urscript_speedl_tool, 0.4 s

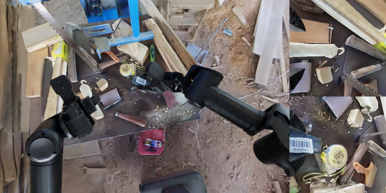R -14 731 272, -66 70 25, 35 0 94, 44. L -243 642 157, -24 87 43, 87 0 49, 69. Camera 755, 0 96 26, 100 0 0

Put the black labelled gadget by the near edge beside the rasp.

speedl(in_tool([0.038, -0.007, -0.049, 0.01, 0.00, 0.01]), a=5) # right
rq_move(195) # right
speedl(in_tool([0.000, 0.000, 0.000, 0.00, 0.00, 0.00]), a=5) # left
rq_move(66) # left
